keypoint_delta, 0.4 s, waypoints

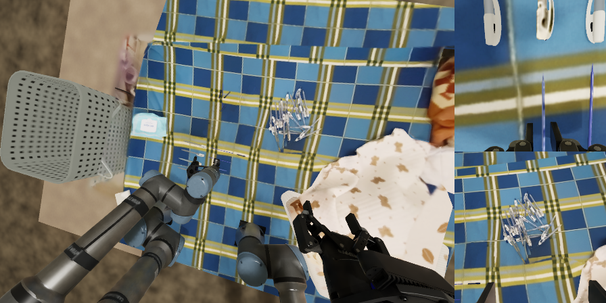R 177 343 -140, 13 86 49, 97 0 -26, 88. L -147 764 -132, 0 100 0, 24 0 97, 20. Camera 781, -12 99 -5, 99 12 0

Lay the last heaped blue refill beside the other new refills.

L505463554504500491494500507
